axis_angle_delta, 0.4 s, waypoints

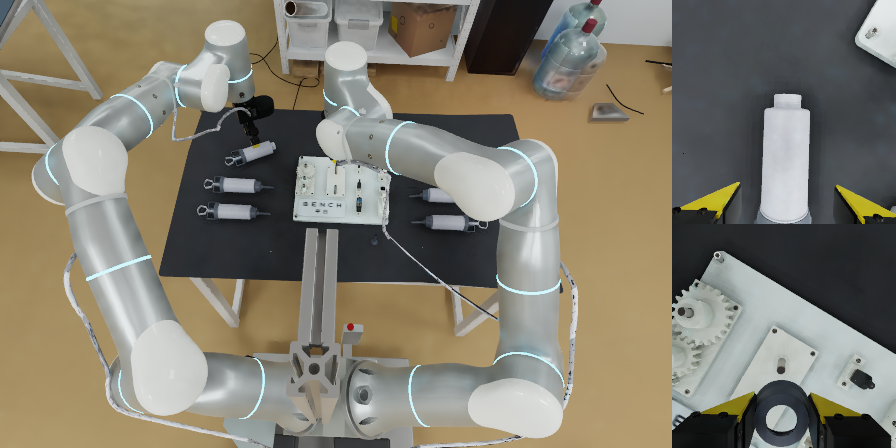R 666 13 111, 0 1 -100, 50 -86 0, 32. L 747 301 91, -1 0 -100, -88 -47 0, 58. Camera -95 20 1034, 49 0 -87, 4 -100 3

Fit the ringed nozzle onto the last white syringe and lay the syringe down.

right position: -14.4 -7.3 0.8; rotation: -0.61 -0.10 0.79 0.2; gripper: 2.0
left position: 0.0 0.0 0.0; rotation: -0.20 -0.63 0.75 0.1; gripper: 5.8
